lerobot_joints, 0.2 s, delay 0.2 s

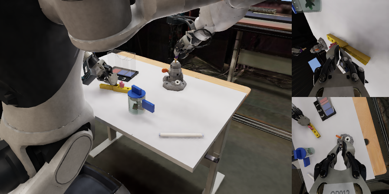R joints 16 -52 -43 -80 2 -37 19, 512 -108 159, 15 66 -74, 96 -29 -6, 6. L joints 3 -48 53 -108 111 10 -6, 340 87 33, 26 -68 -68, -24 64 -73, 0. Camera -253 -539 490, 67 52 -53, 61 -79 0
{"right_j1.pos": 16.3, "right_j2.pos": -52.0, "right_j3.pos": -43.0, "right_j4.pos": -79.8, "right_j5.pos": 2.4, "right_j6.pos": -37.0, "right_j7.pos": 18.8, "right_grip.pos": 5, "left_j1.pos": 2.9, "left_j2.pos": -48.1, "left_j3.pos": 52.5, "left_j4.pos": -108.2, "left_j5.pos": 110.5, "left_j6.pos": 9.6, "left_j7.pos": -6.3, "left_grip.pos": 0}

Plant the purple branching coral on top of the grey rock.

{"right_j1.pos": 16.4, "right_j2.pos": -52.4, "right_j3.pos": -43.1, "right_j4.pos": -77.7, "right_j5.pos": 4.6, "right_j6.pos": -36.3, "right_j7.pos": 20.2, "right_grip.pos": 0, "left_j1.pos": 3.2, "left_j2.pos": -48.1, "left_j3.pos": 53.2, "left_j4.pos": -107.9, "left_j5.pos": 110.3, "left_j6.pos": 8.8, "left_j7.pos": -6.3, "left_grip.pos": 0}
